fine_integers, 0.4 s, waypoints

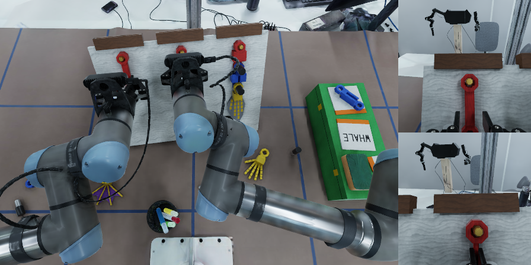R 611 21 253, 88 11 -46, 11 -99 -2, 7. L 555 182 260, 89 10 -45, 12 -99 1, 35. Camera 199 -14 797, 34 -2 -94, -1 -100 2
61088,2110,25305,-26229,-1364,-15894,740,55469,18174,26024,-26242,-1623,-16100,3511

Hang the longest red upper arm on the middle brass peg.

61237,1980,25395,-26238,-1361,-15935,0,58868,18598,24818,-26265,-1647,-16072,70
